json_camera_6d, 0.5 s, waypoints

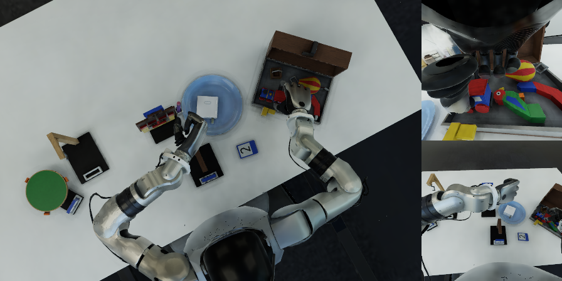R 191 -122 1294, -47 -10 88, -29 96 -5, 29, tips -6 -69 137, -7 -112 134, 5 -76 88, 19 -80 86, 30 -85 75. L -65 -57 1126, -44 -72 53, 89 -43 14, 22, tips -1 79 134, -4 114 134, 7 79 84, 22 81 85, 36 82 77. Camera 1339, 0 -7 -100
{"right": {"position": [0.191, -0.122, 1.294], "rotation": [0.835, 0.279, 0.474, -0.292, 0.955, -0.048], "gripper": 0.029, "thumb": [-0.006, -0.069, 0.137], "index": [-0.007, -0.112, 0.134], "middle": [0.005, -0.076, 0.088], "ring": [0.019, -0.080, 0.086], "little": [0.030, -0.085, 0.075]}, "left": {"position": [-0.065, -0.057, 1.126], "rotation": [-0.126, -0.538, -0.833, 0.890, -0.433, 0.145], "gripper": 0.022, "thumb": [-0.001, 0.079, 0.134], "index": [-0.004, 0.114, 0.134], "middle": [0.007, 0.079, 0.084], "ring": [0.022, 0.081, 0.085], "little": [0.036, 0.082, 0.077]}}

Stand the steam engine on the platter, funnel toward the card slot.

{"right": {"position": [0.191, -0.125, 1.259], "rotation": [0.831, 0.282, 0.479, -0.293, 0.955, -0.053], "gripper": 0.000, "thumb": [-0.006, -0.069, 0.137], "index": [-0.007, -0.112, 0.134], "middle": [0.005, -0.076, 0.088], "ring": [0.019, -0.080, 0.086], "little": [0.030, -0.085, 0.075]}, "left": {"position": [-0.065, -0.057, 1.126], "rotation": [-0.126, -0.538, -0.834, 0.890, -0.433, 0.145], "gripper": 0.024, "thumb": [-0.001, 0.079, 0.134], "index": [-0.004, 0.114, 0.134], "middle": [0.007, 0.079, 0.084], "ring": [0.022, 0.081, 0.085], "little": [0.036, 0.082, 0.077]}}
